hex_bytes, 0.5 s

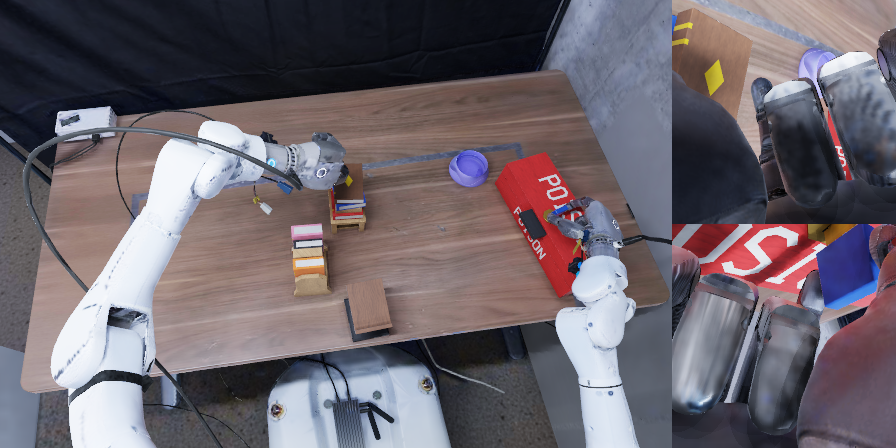R 502 914 470, -28 83 49, -90 -5 -44, 29, tips -52 -146 239, -49 -185 239, -25 -147 137, -3 -149 134, 15 -155 126. L -34 797 533, 0 57 82, 100 0 0, 80, tips -83 121 228, -86 216 227, -35 153 129, -16 156 127, 5 164 120. Camera 1038, 0 90 44, 100 0 0

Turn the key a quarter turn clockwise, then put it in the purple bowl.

7FF80380696E6DAA1CFFF800800800800800800800800800800800800800800800800800800800800800208800800800800800800800800800800800800800800800
